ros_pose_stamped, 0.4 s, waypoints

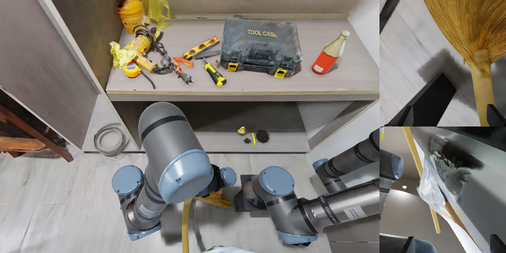R -170 -362 -294, -46 84 29, -87 -35 -34, 88. L 45 46 -436, 5 51 -86, -61 -66 -43, 88. Camera -193 35 622, 50 1 -87, 1 -100 -1
right_pose: {position: {x: -0.1704, y: -0.3622, z: -0.2936}, orientation: {x: -0.558, y: 0.206, z: 0.604, w: 0.531}}
right_gripper: {position: 0.0876}
left_pose: {position: {x: 0.0452, y: 0.0460, z: -0.4360}, orientation: {x: -0.910, y: 0.318, z: 0.061, w: 0.259}}
left_gripper: {position: 0.0876}

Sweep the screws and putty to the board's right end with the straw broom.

right_pose: {position: {x: -0.1704, y: -0.3622, z: -0.2938}, orientation: {x: -0.557, y: 0.205, z: 0.605, w: 0.530}}
left_pose: {position: {x: 0.0076, y: 0.0157, z: -0.5348}, orientation: {x: -0.879, y: 0.393, z: 0.040, w: 0.269}}
